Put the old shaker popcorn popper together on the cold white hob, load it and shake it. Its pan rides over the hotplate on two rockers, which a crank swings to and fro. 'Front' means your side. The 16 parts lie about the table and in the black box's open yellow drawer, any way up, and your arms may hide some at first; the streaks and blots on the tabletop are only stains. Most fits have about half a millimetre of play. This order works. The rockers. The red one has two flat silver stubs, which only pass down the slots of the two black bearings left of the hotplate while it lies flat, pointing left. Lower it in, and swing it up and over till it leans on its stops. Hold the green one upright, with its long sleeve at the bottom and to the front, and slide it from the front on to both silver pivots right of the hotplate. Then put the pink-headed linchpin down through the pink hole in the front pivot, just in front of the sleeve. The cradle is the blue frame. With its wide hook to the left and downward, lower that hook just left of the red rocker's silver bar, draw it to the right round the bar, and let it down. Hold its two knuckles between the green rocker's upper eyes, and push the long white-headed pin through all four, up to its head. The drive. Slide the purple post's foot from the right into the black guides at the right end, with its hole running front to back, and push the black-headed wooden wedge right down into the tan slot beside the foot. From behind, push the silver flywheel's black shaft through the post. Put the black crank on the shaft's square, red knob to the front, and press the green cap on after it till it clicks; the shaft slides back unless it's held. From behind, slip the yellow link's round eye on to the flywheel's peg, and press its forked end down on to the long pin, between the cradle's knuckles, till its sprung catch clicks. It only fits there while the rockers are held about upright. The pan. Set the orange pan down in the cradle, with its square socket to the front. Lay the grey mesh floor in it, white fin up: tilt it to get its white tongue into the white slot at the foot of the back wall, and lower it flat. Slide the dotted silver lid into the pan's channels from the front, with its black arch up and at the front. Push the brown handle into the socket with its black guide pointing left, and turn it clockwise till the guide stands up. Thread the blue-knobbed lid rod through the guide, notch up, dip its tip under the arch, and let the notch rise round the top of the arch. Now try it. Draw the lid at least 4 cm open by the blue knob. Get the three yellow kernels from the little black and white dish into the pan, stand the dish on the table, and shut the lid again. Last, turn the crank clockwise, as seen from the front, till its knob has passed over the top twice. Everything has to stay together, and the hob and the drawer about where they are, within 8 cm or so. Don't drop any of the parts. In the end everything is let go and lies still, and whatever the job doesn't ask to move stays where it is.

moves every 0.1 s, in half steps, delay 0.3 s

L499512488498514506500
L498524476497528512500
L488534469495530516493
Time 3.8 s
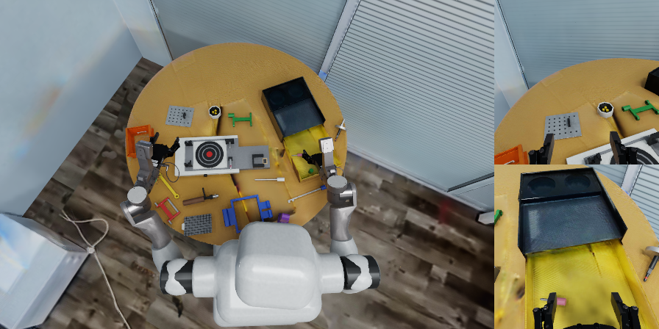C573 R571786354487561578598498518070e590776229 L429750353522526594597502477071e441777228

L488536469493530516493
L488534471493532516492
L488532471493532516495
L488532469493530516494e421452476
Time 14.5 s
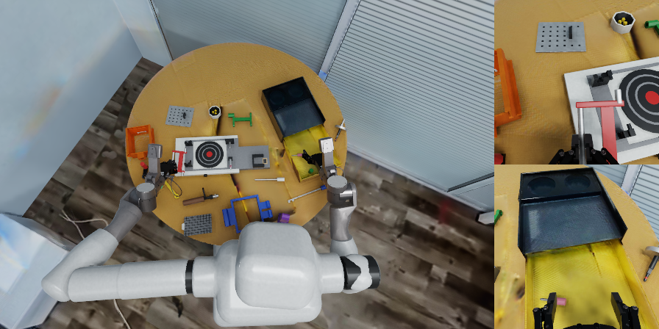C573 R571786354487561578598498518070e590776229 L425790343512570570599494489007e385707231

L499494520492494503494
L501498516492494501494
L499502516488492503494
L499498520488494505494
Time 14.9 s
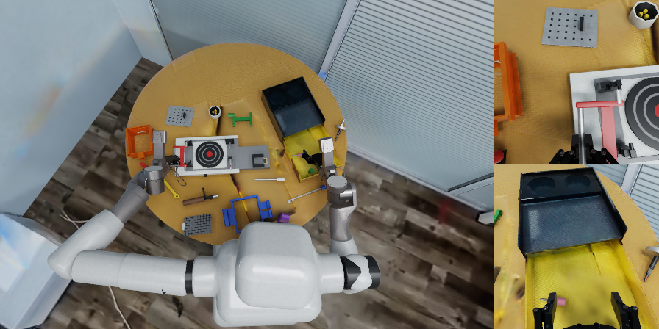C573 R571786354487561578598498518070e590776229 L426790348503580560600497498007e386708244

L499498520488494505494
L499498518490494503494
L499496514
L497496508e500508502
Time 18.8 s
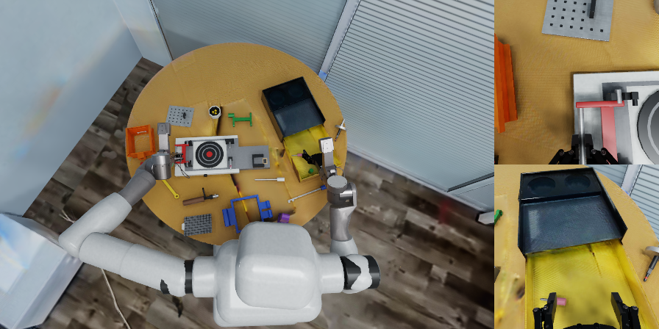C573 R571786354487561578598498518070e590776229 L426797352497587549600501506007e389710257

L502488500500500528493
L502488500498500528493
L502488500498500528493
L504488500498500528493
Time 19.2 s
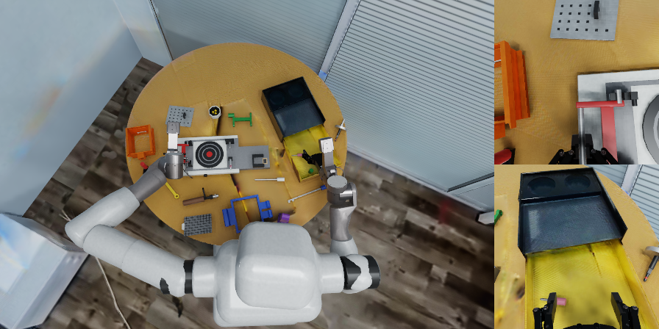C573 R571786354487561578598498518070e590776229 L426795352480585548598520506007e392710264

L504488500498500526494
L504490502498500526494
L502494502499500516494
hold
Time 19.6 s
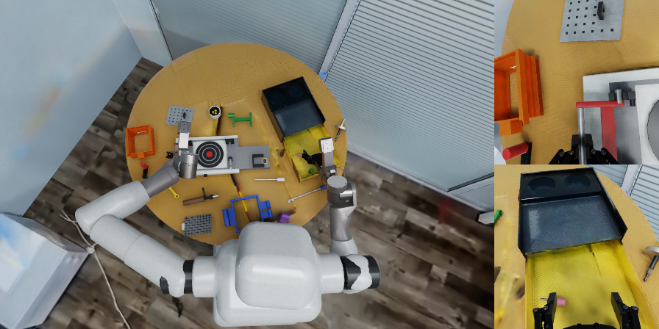C573 R571786354487561578598498518070e590776229 L426793352465581547593537506007e396711271

hold
hold
L504492500501500486508
L510484501502500470500
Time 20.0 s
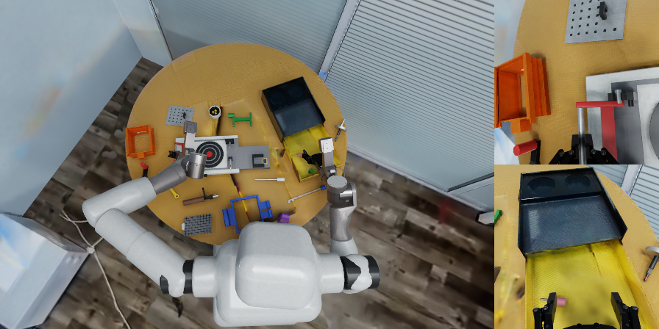C573 R571786354487561578598498518070e590776229 L427792352456577547588547505007e399711275

L518476501505500464500
L522474504505500464500
L524478502503502464500
L524480502503502462500
L524484500502500468500
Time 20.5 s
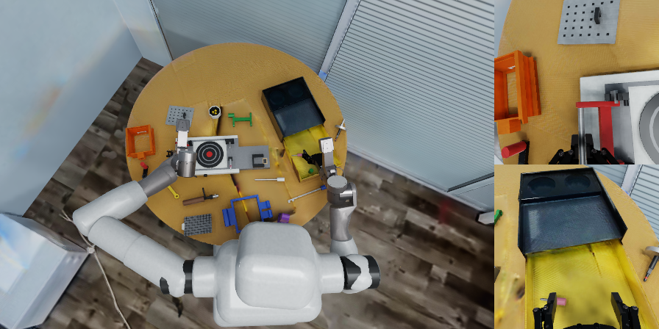C573 R571786354487561578598498518070e590776229 L428790352471583547595529506008e395710269

L520486501502498472508
L528488502501500482500
L524490502502500494500
L528494502502502498508
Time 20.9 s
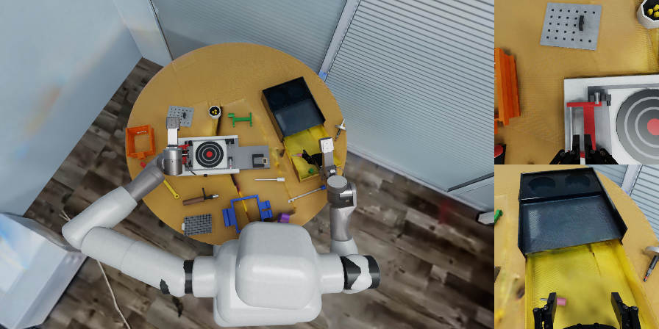C573 R571786354487561578598498518070e590776229 L433787353492587548600506506005e391708261

L530498500
L524498500
L516498499500502500508
L516500499
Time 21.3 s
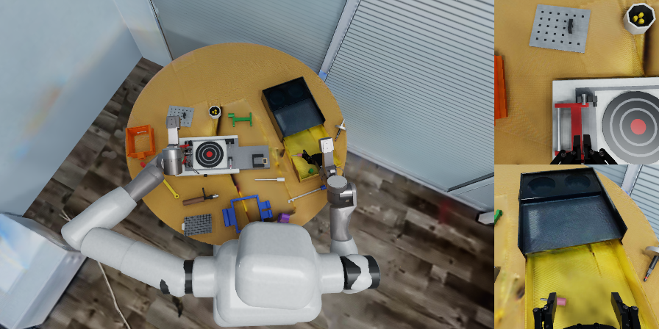C573 R571786354487561578598498518070e590776229 L436786353496587549600501506003e391708261

L520502499
L522504498500500498508
L520504497
L514502497
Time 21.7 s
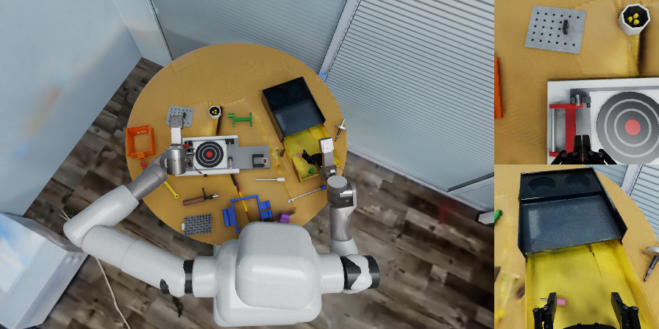C573 R571786354487561578598498518070e590776229 L439786353496587549600501506001e392708263

L508500499
L506500498
L506500498
L504500498
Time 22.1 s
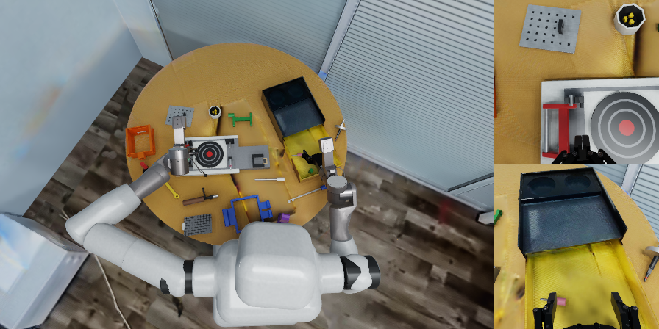C573 R571786354487561578598498518070e590776229 L442786353496587549600500507000e392709264

L504500498
L504500498
L504500498
L504500498
L504498498
L504498498
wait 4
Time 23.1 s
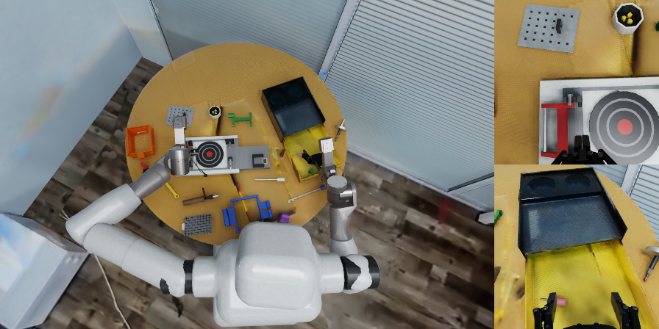C573 R571786354487561578598498518070e590776229 L442786353497587549600500506000e392709264

hold
L498500500500500500514
L500500500500500500513
L500500500500500500509
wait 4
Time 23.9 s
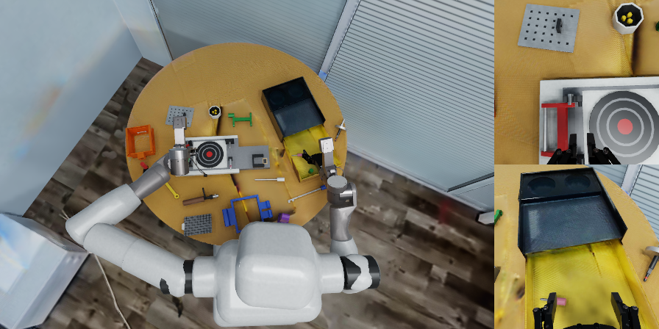C573 R571786354487561578598498518070e590776229 L442786353497587549600500506012e392709264

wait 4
L503486492
L503472486
L512464495
L522466504504500500500
L542480523510502501500
L556492536512502501500
L538500523
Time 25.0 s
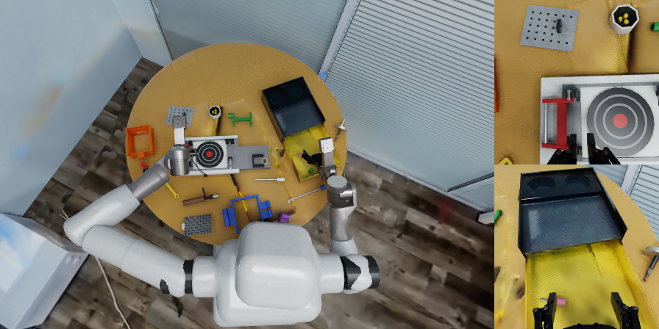C573 R571786354487561578598498518070e590776229 L443782351497587549600500507013e392708263

L534508526504500500507
L541514541508500501507
L549516540508502501505
L547522537508500501505e535528545
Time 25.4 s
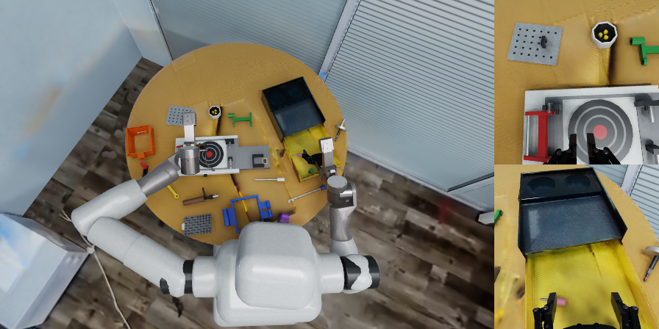C573 R571786354487561578598498518070e590776229 L453779357497584555600500506014e396708271

L549528542508500503500e541532545
L548528535506500500500
L547528537508500501500
L547530541508500501500
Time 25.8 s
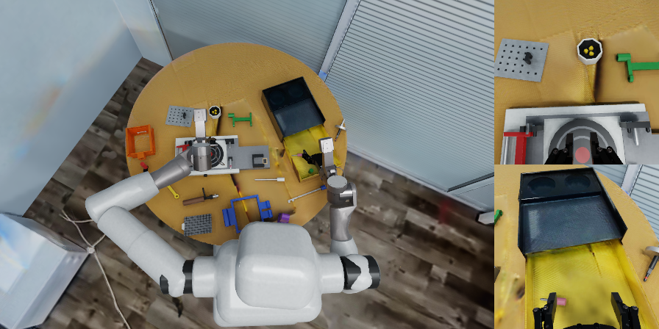C573 R571786354487561578598498518070e590776229 L462782365497580560600500505021e403711279

L546532535506500500500
L542534535508500501505
L543536537508500501505
L540538531506500502500
